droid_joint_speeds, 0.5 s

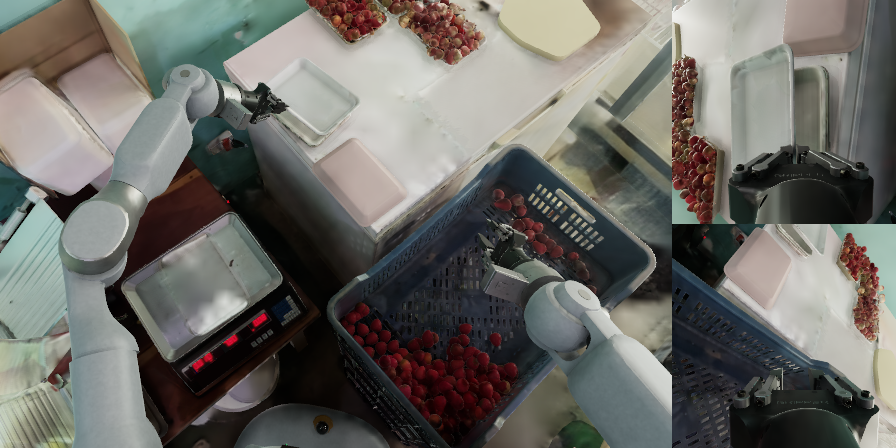R joints -91 -34 49 118 54 -22 -13, 547 -254 385, 69 23 -68, 72 -20 66, 30. L joints 155 60 -96 -34 -20 -31 39, 817 218 269, 50 -45 -74, -64 37 -67, 6. Camera 156 -39 1283, 36 7 -93, 20 -98 0

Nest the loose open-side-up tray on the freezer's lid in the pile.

[0.00, 0.00, 0.00, 0.00, 0.00, 0.00, 0.00, 0.70, 0.03, 0.00, 0.00, 0.11, -0.01, -0.12, 0.01, 0.96]
